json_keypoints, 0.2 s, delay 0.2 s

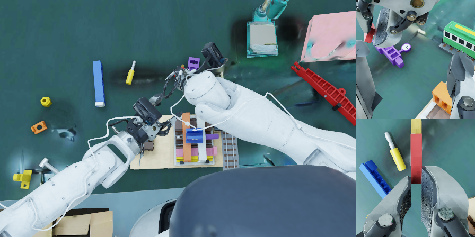R 541 20 169, 58 23 -78, -58 -56 -59, 8. L 437 54 204, 66 -74 -16, -75 -65 -10, 59. Camera 170 52 1050, 26 -2 -97, -7 -100 0
{"right": {"points": [471.1, -7.8, 262.5, 548.7, 27.5, 176.8, 532.5, 12.1, 160.4]}, "left": {"points": [357.7, 142.4, 223.3, 406.7, 28.2, 200.2, 466.4, 79.7, 208.1]}}

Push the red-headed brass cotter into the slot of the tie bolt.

{"right": {"points": [458.4, -21.3, 280.9, 533.4, 18.3, 195.4, 519.2, 12.5, 182.6]}, "left": {"points": [358.0, 142.3, 223.3, 406.8, 28.0, 200.1, 466.7, 79.7, 208.0]}}
